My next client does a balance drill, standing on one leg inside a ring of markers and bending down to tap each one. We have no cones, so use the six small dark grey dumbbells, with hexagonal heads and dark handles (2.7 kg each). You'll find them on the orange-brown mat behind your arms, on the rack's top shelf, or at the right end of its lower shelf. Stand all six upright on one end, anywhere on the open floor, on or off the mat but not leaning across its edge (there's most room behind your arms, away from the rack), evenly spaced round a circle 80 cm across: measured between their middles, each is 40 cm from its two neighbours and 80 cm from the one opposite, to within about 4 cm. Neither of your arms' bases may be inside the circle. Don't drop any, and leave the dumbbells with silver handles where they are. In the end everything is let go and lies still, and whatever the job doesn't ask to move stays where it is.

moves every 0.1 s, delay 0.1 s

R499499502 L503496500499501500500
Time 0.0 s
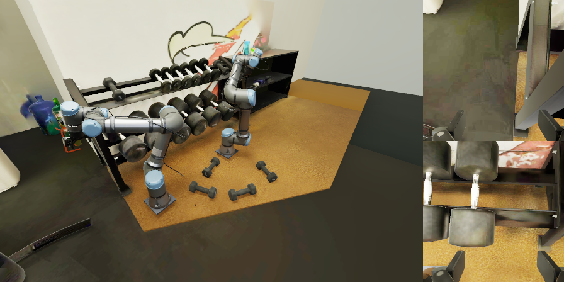C533 R569618689463588531568503573087 L297652472463588530565501576088

R499498504 L506492499497502500500
R496492514502500501500 L517475501492505501500
R494487522503500502500 L527462503487507502500
R489480533504501504500 L536447513486508504500
R488477538504501504500 L538443522488507504500
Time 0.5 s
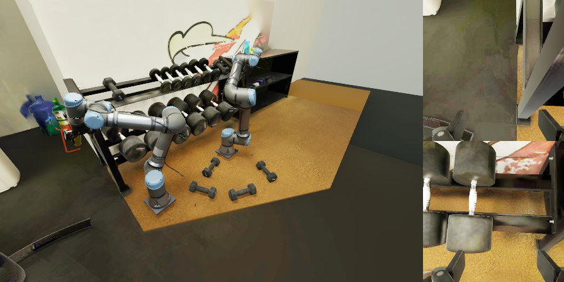C533 R567614694462586533568502573087 L304642473464590523570510571088

R486474544505501504500 L535441536495504506500
R486474545506501504500 L530443544500501506500
R485474546506501505500 L525446553506498507500
R485474545506501505500 L523448556509498507500
R485474545506501505500 L520452559513498507500
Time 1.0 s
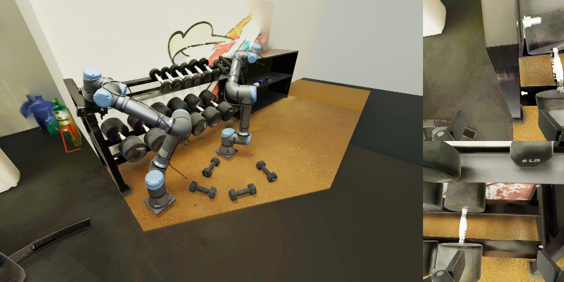C533 R561603714457580541569501572087 L319616492456587521571519568088

R485474545507501504500 L518452561515499506500
R485475545507501504500 L517454563516499505500
R484475545506501505500 L517455564517500504500
R483477546506501506500 L516458566518501503500
R481477547506501506500 L515459568519502502500
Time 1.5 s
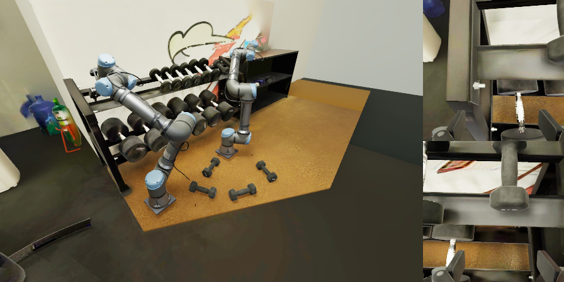C533 R554591734452572550571498571087 L327595520449576541568507572088

R478481549506501506500 L511466571518503502500
R476483551505501507500 L509471573516504501500
R475492547503500508500 L502487567511505502500
R475497542501499508500 L497498560507505502500
R482502527499499505500 L494506538503503502500
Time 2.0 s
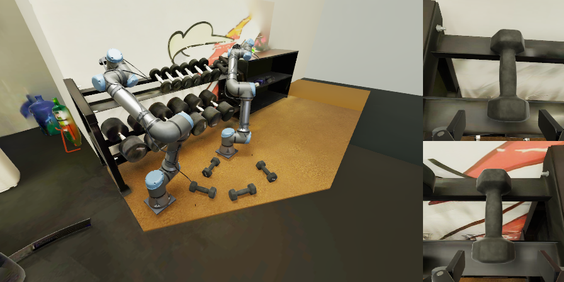C533 R544584756445562556572501570087 L331583552450562561573492568088

R489502516499499503500 L496505523
R496502505 L498502507
R498501502 L499501503
hold
hold
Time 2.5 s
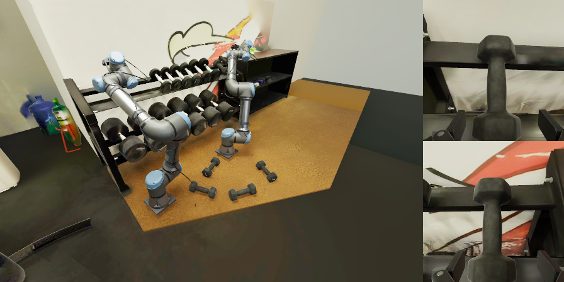C533 R541584762442561554571504570087 L330584560451560563574491567088

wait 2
R491507504 L493505507500501501500
R482514508501501500500 L486512513
R471524515501501501493 L477522524500501501493
R466526519501501501493 L473527529500501500493
R467528522500501500481 L473529531500500500481
R472526522500501500488 L477528529500500500487
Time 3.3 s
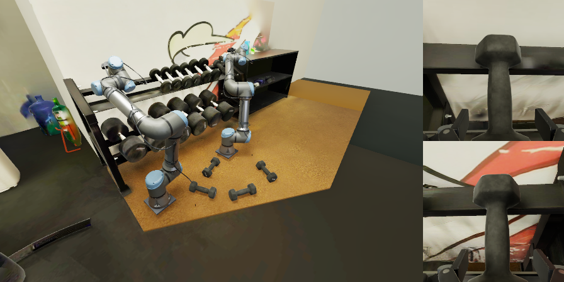C533 R530593768442560555571505570080 L322592569451560563575492566081

R481519517500500500477 L484522522500500500476
R486515514500500500488 L487517517500500500487
R492510509500500500479 L492510509500500499479
R494507506500500500490 L495507507500500500490
R498504503500500500460 L498503503500500500460
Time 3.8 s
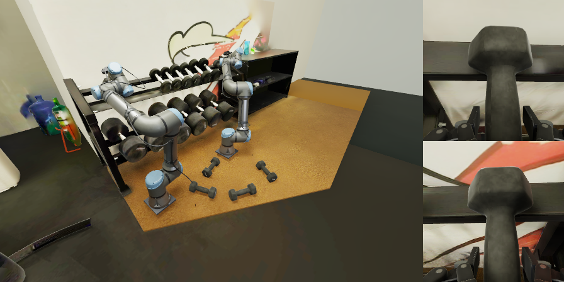C533 R522600775442560556572504569051 L315600577451560563575492566052

R499502501500500500460 L499501502500500500460
R500501500500500500460 L500501500499500499460
R500501500500500500460 L500501500499500500461
R500501500500500500460 L500501500500500500461
R500501500500500500460 L500501500500500500461
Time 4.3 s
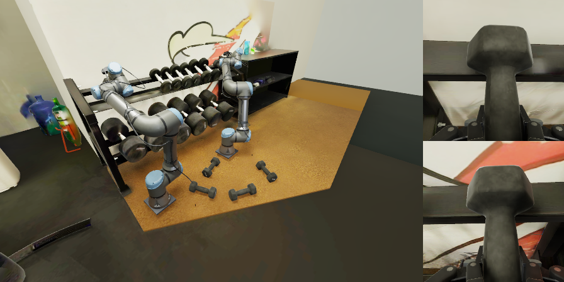C533 R522601775442559556572504570040 L315600577451560563575492566040

hold
hold
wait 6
R500497499 L499498500
R500494498 L499495500501500501490
R500492498501500500490 L500493500
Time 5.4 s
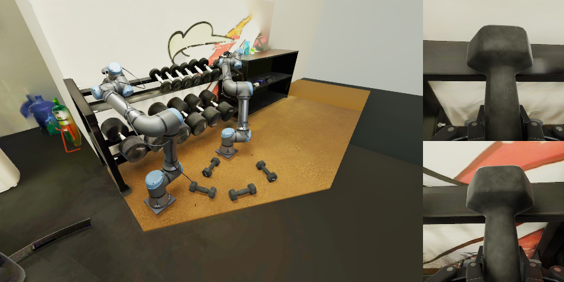C533 R522601775442560556572505569040 L315600577451560563575492566040

R500490498 L500491500
R500489497503500500490 L501491500
R500488497 L501490499
R500490497 L501491499
R500490497 L501491499
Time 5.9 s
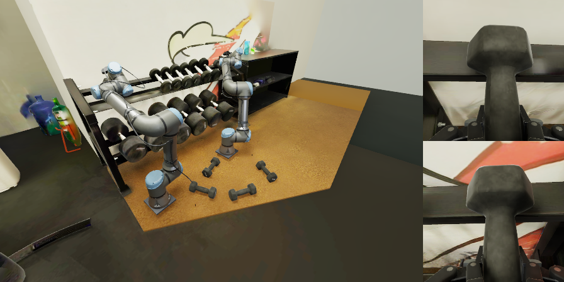C533 R522600775443560556572504569040 L315600577451560563575492566040

R500493497 L501491500
R500493497 L501491500
R499491497 L501491500
R499491497 L501491499
R500491497 L501491500
R500491497 L501491500
R500491497 L501491500
R500492497 L501491499
R500491497 L501491499
R501491496 L502491498
R501489496 L502490498
R501488496 L503488498
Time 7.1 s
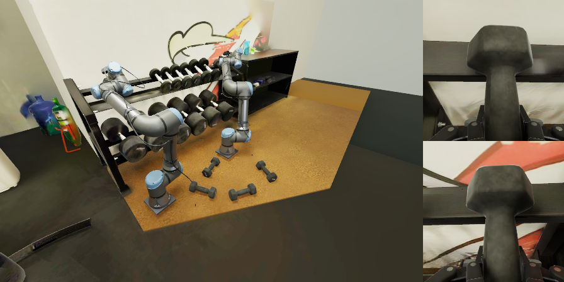C533 R522600775443560556572504569040 L315600577451560563575492566040

R501487495 L503488498
R501488496 L503487498
R501488496 L503488498
R501487496 L503486498
R501489496 L503487498
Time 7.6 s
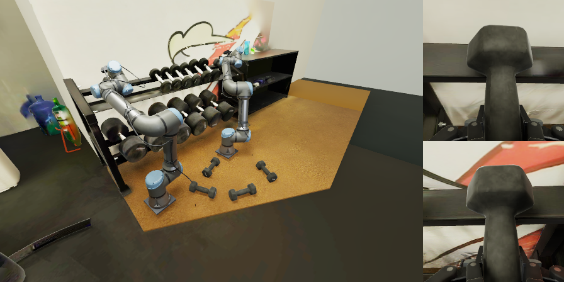C533 R522598774443560556572504569040 L315598577451560563575492566040

R501489497 L503487498
R501488497 L503487497
R502488497 L503486497
R502488496 L503486497
R501488496 L504486498
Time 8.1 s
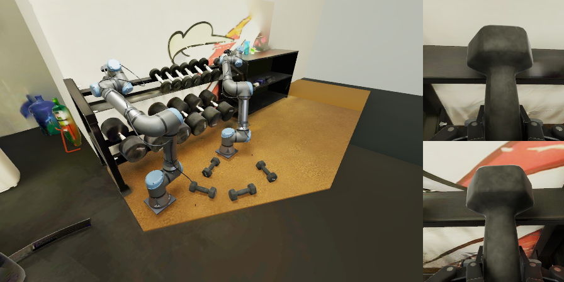C533 R523596774443560556572504569040 L316596576451560563575492566040

R501488496 L504487498
R501488496 L504486497
R502485496 L504484497
R502484495 L505482496
R502486496 L504484497
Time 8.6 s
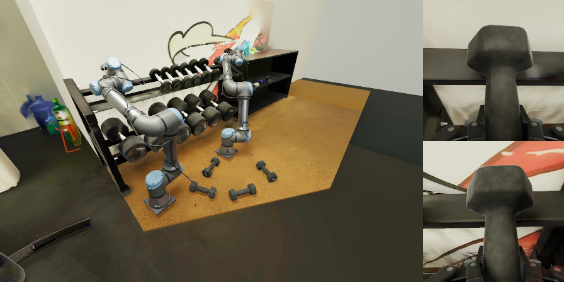C533 R524593773443560556572504569040 L317594575451560563575492566040

R501491497 L503490498
R500493498 L502491499
R500493498 L502492499
R500493498 L502492499
R500493498 L502492499
R500493498 L502492499
R500493498 L502492499
R501492497 L503491499
R502491496 L504490498
R512491484497500501490 L517488491496501504490
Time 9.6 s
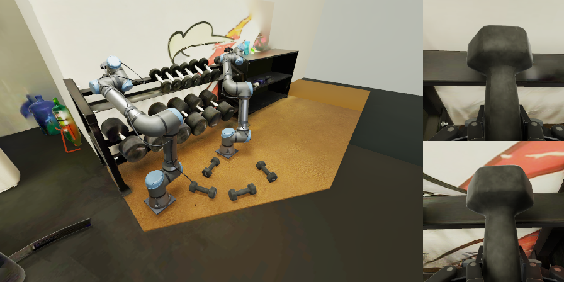C533 R525592773443560556572504569040 L317592575451560563575492566040

R522491473494501501490 L530488485492501505490
R541494451488502501490 L553490474484503508490
R550495437486503501490 L566494466480504509490
R558502425484505501490 L577501461476508510490
R556508425484506501490 L576506460477510510490
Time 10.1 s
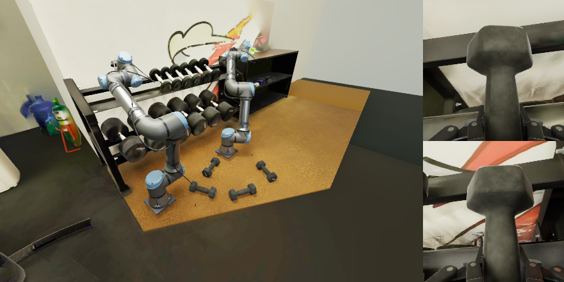C533 R540593755444568546574517565040 L336592565448569550578513562040

R555516424483507501490 L574514461476512509490
R554520426482507501490 L572519461476513509490
R552524426482508501490 L569524461475515508490
R552527427482508501490 L567527461476516507490
R550529427482508501490 L564530461476518506490
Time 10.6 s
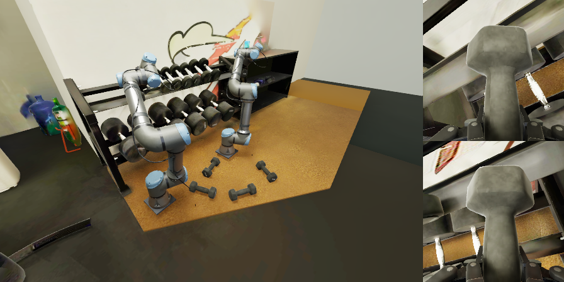C533 R565604721447579530580536548040 L370602547447579531584543533040

R550531427481508501490 L563531461476519506490
R548533428481508501490 L561533461476520507490
R548534427481508501490 L560534462477521507490
R547535427481507502490 L558536461478522507490
R546535427481507502490 L556537461478522506490
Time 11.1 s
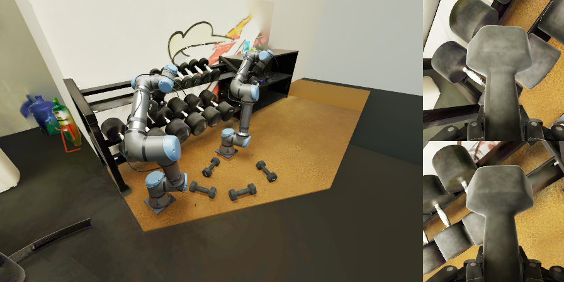C533 R588620688448585510584549524040 L399619529447583515582555485040

R545536427481506503490 L554538460479523507490
R545537428480506503490 L553538461479523508490
R544538427481506503490 L552539461480524509490
R544538427481506503490 L551539461481524509490
R543538426482506504490 L549541459482525509490
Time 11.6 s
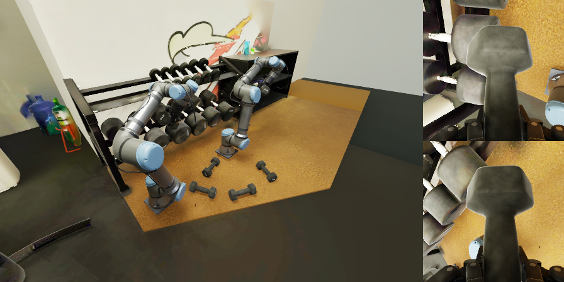C533 R610638654444582489583556498040 L424637510441580507561550439040

R543538427481506504490 L549541458483525509490
R541539426482505504490 L549541457484525510490
R540539425482505503490 L548541457485526510490
R539539424484505503490 L547542456487526510490
R539539425484505502490 L546542456488527510490
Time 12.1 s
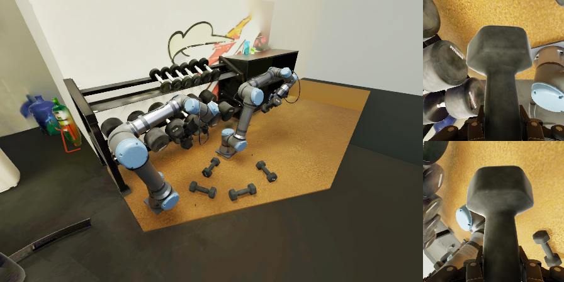C533 R629656620438573471578557475040 L447657490433573512523536410040

R539540425485504502490 L545542455490527511490
R538540425485504501490 L544542454491528511490
R537541424486503500490 L544543452492528510490
R536540424486503499490 L544543451493529509490
R536541423486502498490 L543543450495529508490
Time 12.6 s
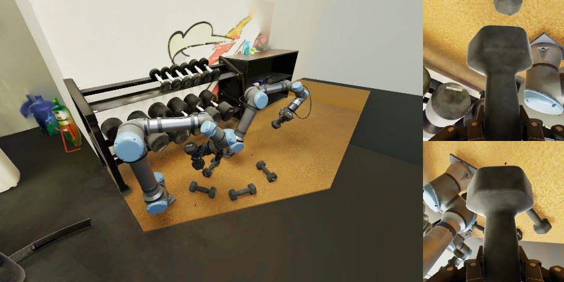C533 R646673589434564460575551458040 L466675471430566529481523404040

R535541423487503497490 L542543450496530508490
R535541423487502496490 L541544450497531508490
R534540423488502496490 L541544449497531508490
R535540423487500494490 L541544448499531507490
R534541423488500494490 L542544447499532506490
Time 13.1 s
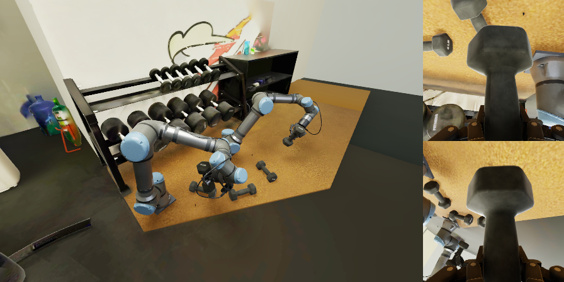C533 R664695551436557449576536445040 L487698445445560558433510426040

R533541423487500493490 L541543446501533505490
R532541422488500493490 L541543445501533505490
R533542422487499491490 L542545443503533505490
R533543422487499491490 L542546443503533505490
R529547430488499491490 L537550447504530504490
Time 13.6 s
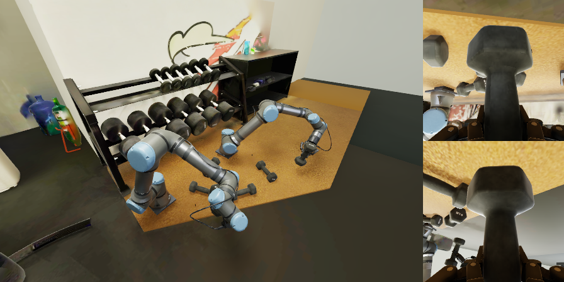C533 R679716516443553438579515440040 L505719419476555580405503470040

R526549438489498492490 L533551453505526503490
R516543461493498495490 L521546470504517502490
R509536476496499497490 L513537483502510501490
R502523492 L504524496501504500490
R501516495 L502517498
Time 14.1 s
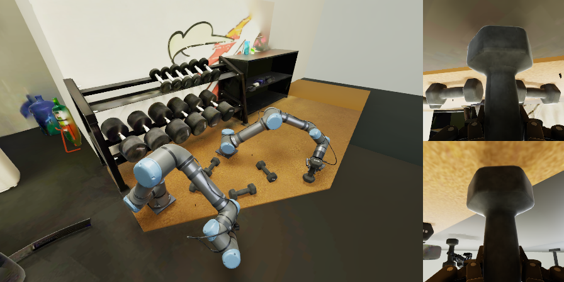C533 R687737495448550431580501440040 L516740404499551586400499499040

R500505498 L501507500
L501502500
R501497499 L502498500
R501496499 L502498500
R501496498 L502498500
R501496498 L502498500
R501496498 L502498500
R501496498 L502498500
R501497498 L502499499
R501498498 L502500499
R501499498 L503500500
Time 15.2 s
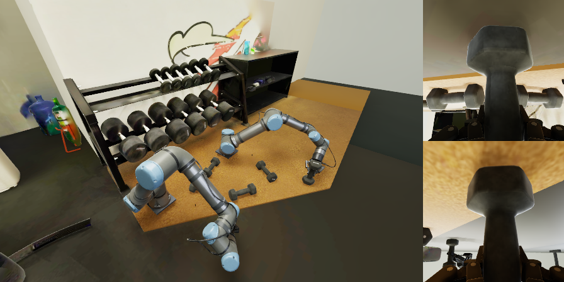C533 R687740495448550431580501440040 L516744404500550587400499500040

R501500498 L503500500
R501500498 L503500500
R501499498 L503501500
R501498498 L503500500
R501499498498499500490 L503500500
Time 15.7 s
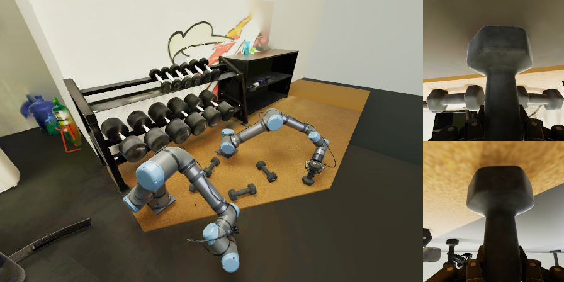C533 R687741495448550431580501440040 L516745404500550587400499500040

R501499497 L503500500
R501500498 L503501500
R501499498 L503500500
R501500498 L503500500
R501499498 L503500500
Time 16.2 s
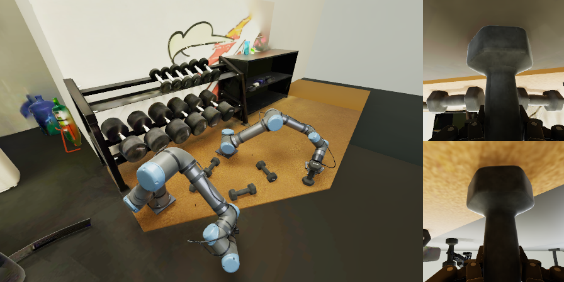C533 R687742494449550430581500441040 L516746404500550587400499500040

R501499498 L503500500
R501499498 L502500500
R501499498 L502500500
R501499498 L502501500
R501499498 L502502500
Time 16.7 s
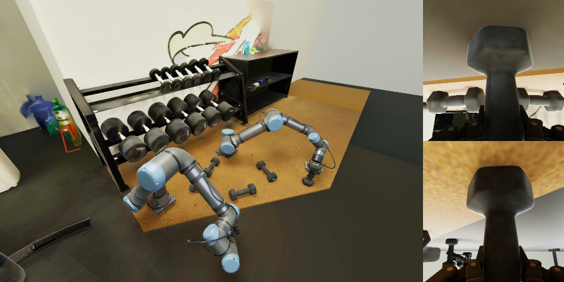C533 R687743494449550430581500441040 L516747404500550587400499501040

R500500500 L500500500
R500500500
hold
hold
hold
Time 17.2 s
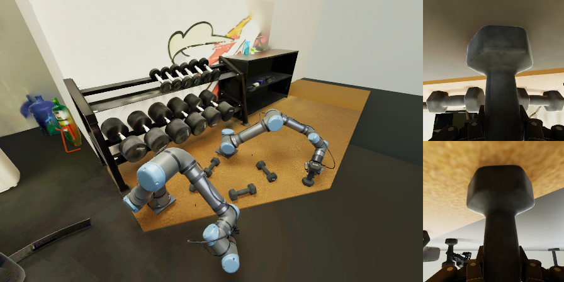C533 R687744494449549430581500441040 L516747404500550587400499500040

R501500501500500500526 L501500500500500500526
R501500501500500500526 L501500500500500500526
R501500501501500500526 L500500500500500500526
R500500500501500500519 L500500500500500500521
R499500499500500500507 L500500500500500500508
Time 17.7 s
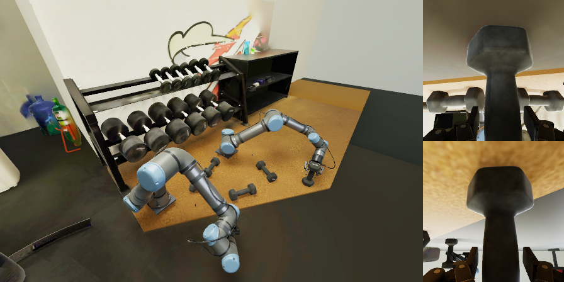C533 R688744495449550430581500441062 L516747404500550587400499500062

R499499499
hold
hold
hold
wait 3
R504496505500500500513 L500496493500500500513
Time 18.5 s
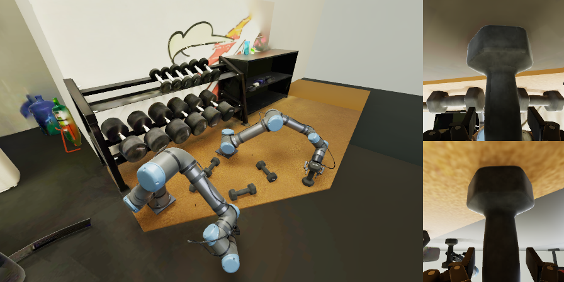C533 R687744494449549430581500441065 L516747404500550587400499500066

R508492511500500500513 L500492486500500500513
R517484524500500500521 L500484470500500500522
R523480533500500500509 L500479461500500500510
R527477538500500500508 L500474453500500500509
R527477538 L500474454
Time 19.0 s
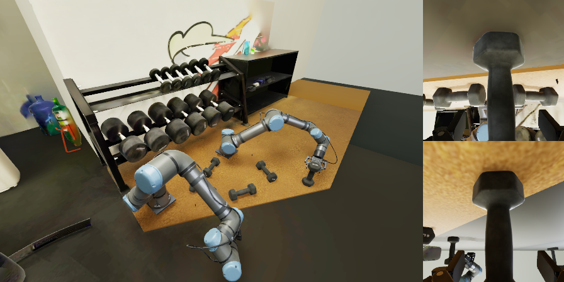C533 R694737503449550430581499441087 L516740393500550587400499500088

R520483529 L500480463
R515489521 L500486474
R506497509 L500494488
R503500504 L500498495
R499503500
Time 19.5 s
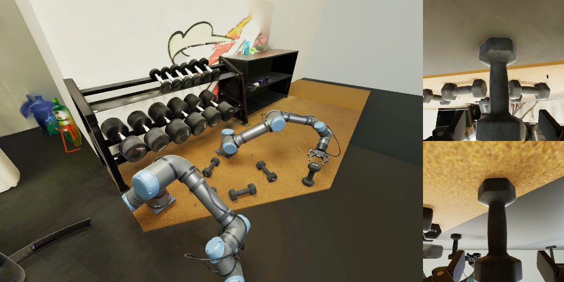C533 R702729514449550430581499441087 L516733380500550587400499500088

R499503500
R499502500
hold
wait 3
R500500503502499501500 L500496498499500500500
R500500505505498502500 L500492496497500501500
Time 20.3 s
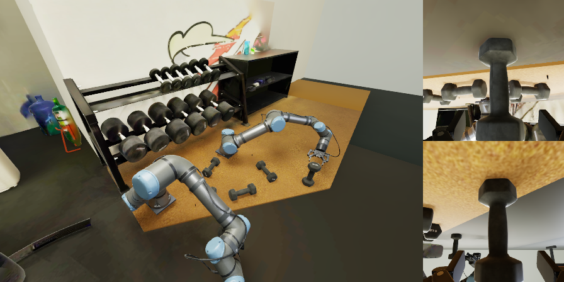C533 R701730514449550430581500441087 L516733380500550587400499500088

R496500516515495505500 L500474492492499502500
R493497524524492507500 L502457488487499504500
R479496530535489509500 L505439501483499507500
R468496529540489509500 L508434515482501511500
R453496524541490507500 L510439541483503514500
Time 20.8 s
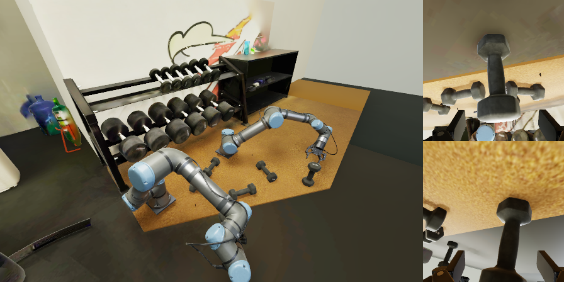C533 R699731521450563441585522452087 L516721377496561579400493500088

R448497520540492505500 L511450556484506517500
R443496514536493503500 L508467573485510520500
R444496511533494502500 L505477578485512521500
R444497505528495501500 L499492579485515522500
R446497502526496500500 L496499577484517522500
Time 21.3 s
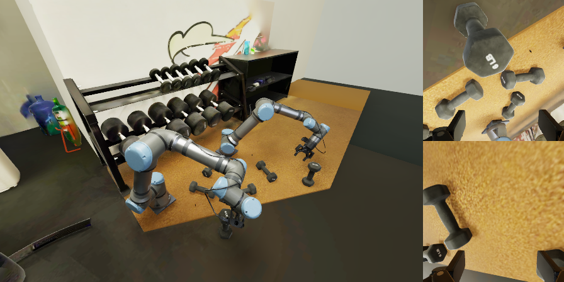C533 R672731530449585484586550489087 L521700407482577561409464518088

R449498497523497498500 L489511569483521523500
R452499494521497497500 L485516564483523523500
R456500490518499496500 L480524555483525523500
R457501487518499495500 L478528551482526523500
R460502485517500494500 L475533545481527522500
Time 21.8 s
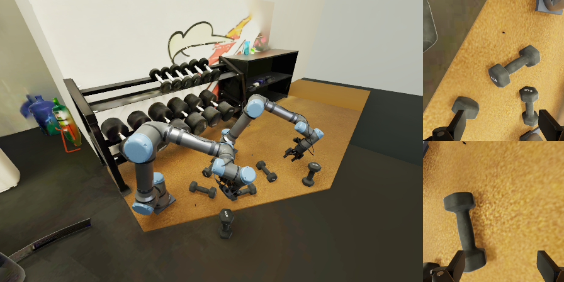C533 R649731528452587512588547510087 L515707437470582548441445558088

R460503483516499493500 L473535542481528521500
R462504482515498491500 L471538539481529520500
R462505481515497490500 L469539537481530519500
R464508481514496488500 L468540535480531518500
R465511481513495488500 L468540534480531517500
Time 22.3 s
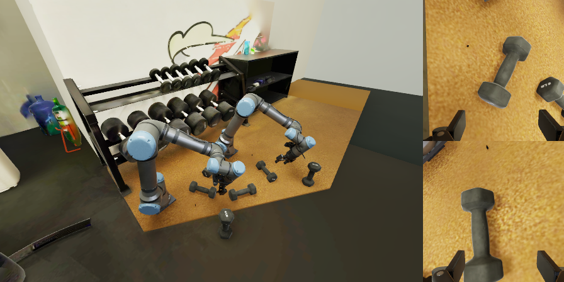C533 R631734520462587533592531523087 L502725456462584538494456590088

R469512483511494487500 L471536529482528514500
R474512485510494488500 L474531525485524511500
R484508490507496491500 L483519516490515507500
R491505494504498494500 L491511510494509504500
R497502498 L498503503498503501500
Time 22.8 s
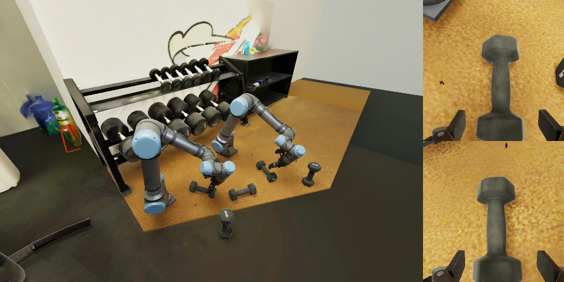C533 R619739514474586544593511534087 L490739467459585533535482592088

L499501501
R500498500
R500498500
hold
hold
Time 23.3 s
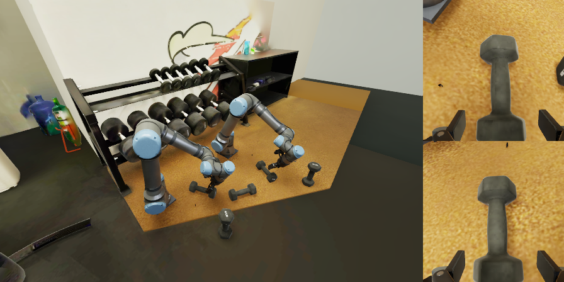C533 R618740513475586545594509534087 L490740467459585532537483591088

hold
R497508505 L495508504
R493517511 L490516509
R489530519499501500493 L482530515500500500493
R488537522499501500493 L479537518500500500493
R488539522500500500481 L479540517500500500481
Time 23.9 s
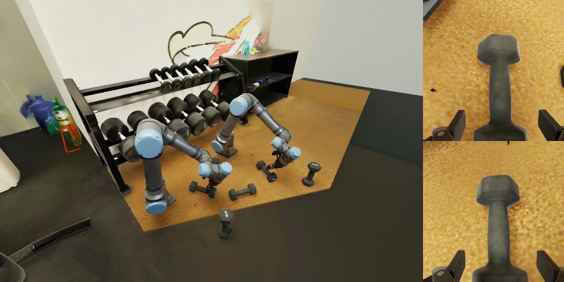C533 R615747518476586544594509534084 L486747471459585532537483591084

R490537519500500500488 L482536515500500500487
R492529515500500500477 L487528511500500500476
R494522511500500501488 L489521508500500500487
R497513507500500501478 L494513505500500501479
R498509505500500500490 L495508503500500501490
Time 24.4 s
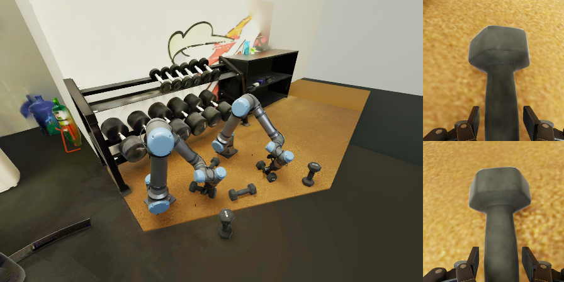C533 R612759525476586544594509533056 L480760476460586533536482591057

R499504502500500500460 L498504502500500500460
R500502501500500500460 L499501501500500500460
R500500500500500500460 L500501500500500500460
R500501500500500500460 L500500500500500500461
R500501500500500500460 L500500500500500500461
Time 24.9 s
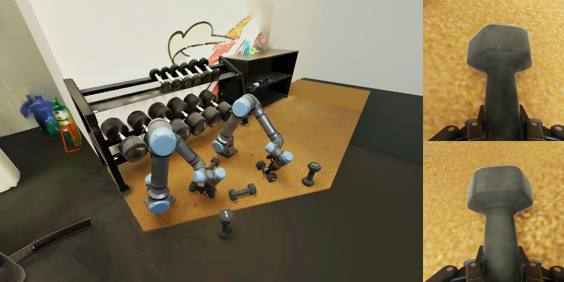C533 R611762526476586544594509533040 L478762477459585532537483591039

R500501500500500500460 L500500500500500500461
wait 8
R501496500 L500496500
R501491500 L501491500
R501481499 L502480501
R503472498 L504473502
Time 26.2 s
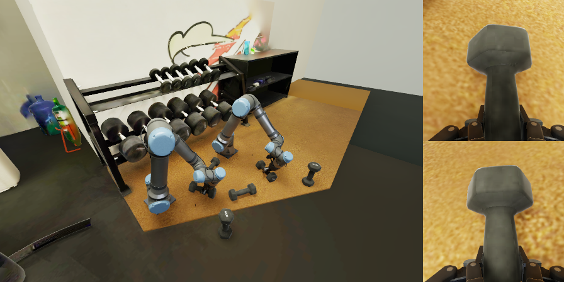C533 R611760526475586545594510533040 L478760477459585532537483592039

R510466488499499496490 L511462495502500496490
R516464479498498493490 L517455488503499494490
R529467461496497488490 L534448476506497488490
R535471451494496485490 L543446470507495485490
R542477440492495482490 L559451464507493482490
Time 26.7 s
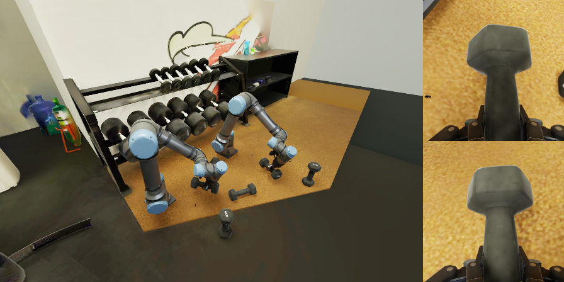C533 R617747517483589541593502536040 L486742471466587535532476592039

R541480439491494482490 L564457465506492482490
R542483438490494483490 L572468464506491482490
R542484439490494483490 L573474465506490483490
R542485440489494483490 L576481464507489483490
R541485440489494483490 L577483465508489483490
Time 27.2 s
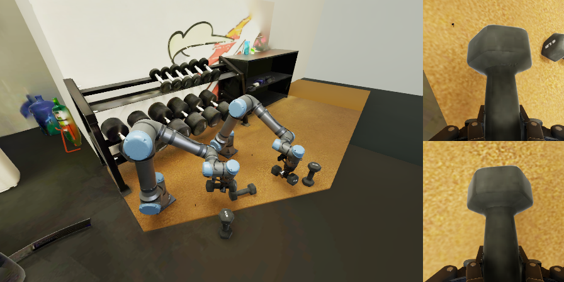C533 R636739489505596527587483546040 L516726454485590540511461592039

R541485440488494484490 L576488461509490483490
R540485440487494484490 L576489460509491484490
R540485440486494484490 L573493455509491483490
R540485440486494484490 L571494453510491482490
R540485440485494484490 L566497446510490481490
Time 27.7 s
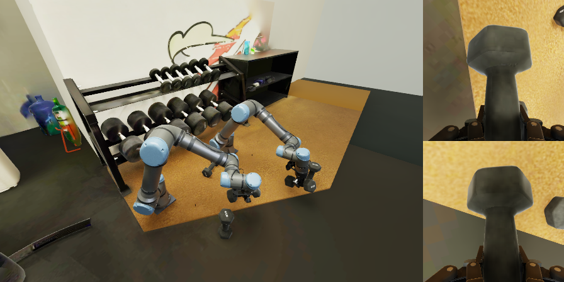C533 R653734462527596509577473558040 L549722434501586551485450585039

R540484440484494484490 L564497443510490480490
R539484441484494485490 L557500438508490479490
R539484441483494485490 L554500435507490478490
R537485442482494485490 L550501432505490477490
R537485442481494485490 L549501430505490476490
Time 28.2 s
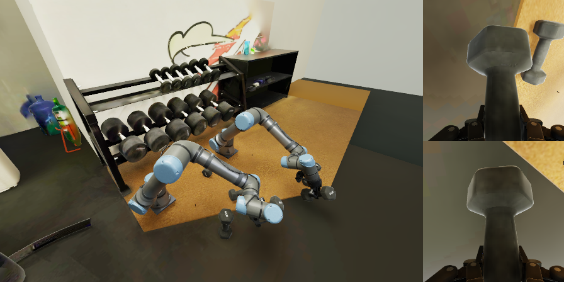C533 R670730435548587490564473572040 L576723406518576563455449574039

R536486443480495485490 L546504429504490474490
R536487444480495485490 L544504428503491472490
R534492445478496486490 L542507427501492470490
R533495445477496486490 L540509427500493469490
R528509453477498487490 L535519433498494471490
